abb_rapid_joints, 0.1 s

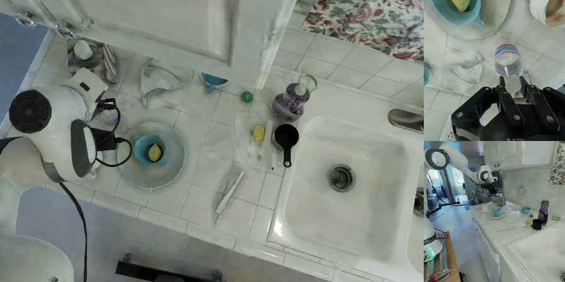R joints -5 18 22 -102 -9 140 4, 705 189 410, 35 10 -93, -29 96 0, 31. Camera 489 -162 1191, 22 4 -97, 19 -98 0
MoveAbsJ [-4.8,18.4,21.7,-101.5,-9.2,140.4,4.2], vmax, fine, tool0;
g_MoveTo 30.8;

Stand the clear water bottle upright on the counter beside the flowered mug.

MoveAbsJ [-5.4,17.1,22.2,-100.6,-8.0,138.6,3.4], vmax, fine, tool0;
g_MoveTo 0.4;
